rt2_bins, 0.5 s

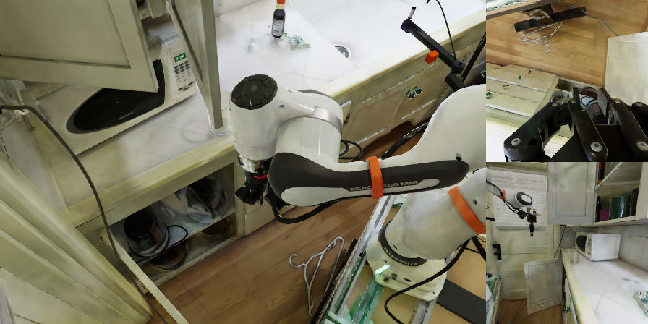R 334 180 243, -7 -6 -100, 22 97 -7, 26. Camera 166 532 1011, 28 -44 -85, -84 -54 0

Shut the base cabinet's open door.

0 145 209 68 131 118 89 254
